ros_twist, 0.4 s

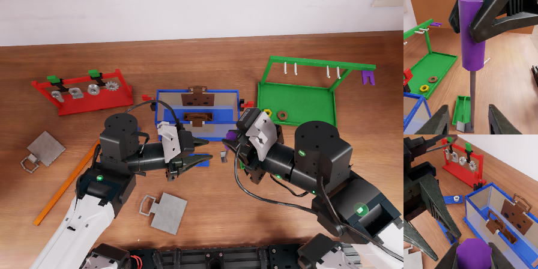R 247 -35 304, 56 72 -42, 79 -62 -1, 20. L 242 16 252, 15 -96 -23, -99 -16 3, 30. Camera 72 27 797, 35 -1 -94, -4 -100 0

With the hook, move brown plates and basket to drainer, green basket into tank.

right_twist: {linear: {x: 0.000, y: 0.000, z: 0.000}, angular: {x: 0.00, y: 0.00, z: 0.00}}
right_gripper: {position: 0.000}
left_twist: {linear: {x: -0.002, y: 0.092, z: 0.002}, angular: {x: 0.00, y: 0.01, z: 0.34}}
left_gripper: {position: 0.030}
